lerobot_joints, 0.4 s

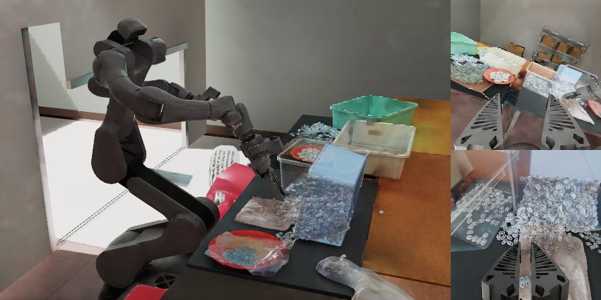R joints 4 -44 -89 -98 123 -32 -56, 628 -96 48, 49 9 -87, 18 -98 0, 27. L joints 141 -17 -9 -167 -18 31 -12, 359 247 179, 94 -3 -35, 10 -94 33, 119. Camera 1012 -1729 827, -32 88 -34, 94 34 0
{"right_j1.pos": 3.5, "right_j2.pos": -43.8, "right_j3.pos": -88.8, "right_j4.pos": -98.0, "right_j5.pos": 123.1, "right_j6.pos": -32.4, "right_j7.pos": -55.7, "right_grip.pos": 22, "left_j1.pos": 140.6, "left_j2.pos": -17.2, "left_j3.pos": -9.1, "left_j4.pos": -166.9, "left_j5.pos": -17.8, "left_j6.pos": 30.8, "left_j7.pos": -12.1, "left_grip.pos": 99}

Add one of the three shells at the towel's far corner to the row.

{"right_j1.pos": 7.1, "right_j2.pos": -42.4, "right_j3.pos": -93.9, "right_j4.pos": -96.7, "right_j5.pos": 125.0, "right_j6.pos": -29.1, "right_j7.pos": -54.7, "right_grip.pos": 24, "left_j1.pos": 140.6, "left_j2.pos": -17.2, "left_j3.pos": -9.1, "left_j4.pos": -166.9, "left_j5.pos": -17.8, "left_j6.pos": 30.8, "left_j7.pos": -12.1, "left_grip.pos": 99}
